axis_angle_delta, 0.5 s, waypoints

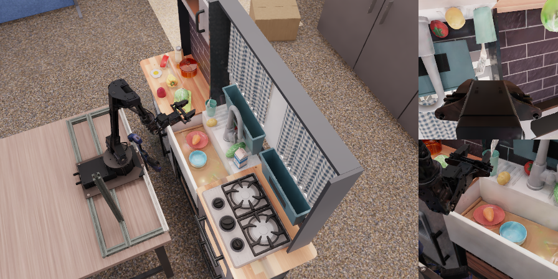R 306 70 127, 98 20 1, -20 97 15, 43. Camera 27 -741 1214, 22 50 -84, 91 -42 -1

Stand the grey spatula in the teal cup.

position: -0.2 -0.1 0.3; rotation: 0.52 -0.85 0.11 0.8; gripper: 4.3
